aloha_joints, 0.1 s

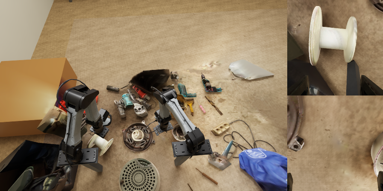R joints 23 176 65 18 0 4, 225 -212 143, -3 -2 -100, 33 -95 1, 97. L joints -27 130 27 14 -9 6, 188 242 326, 8 12 -99, -53 -84 -15, 59. Camera -198 -37 1412, 52 -3 -85, -7 -100 -1
[-0.470, 2.271, 0.475, 0.243, -0.149, 0.098, 0.60, 0.408, 3.064, 1.139, 0.321, 0.002, 0.078, 0.99]

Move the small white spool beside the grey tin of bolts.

[-0.620, 2.612, 0.477, 0.587, -0.225, 0.039, 0.60, 0.644, 2.989, 1.261, 0.144, 0.003, 0.130, 1.00]
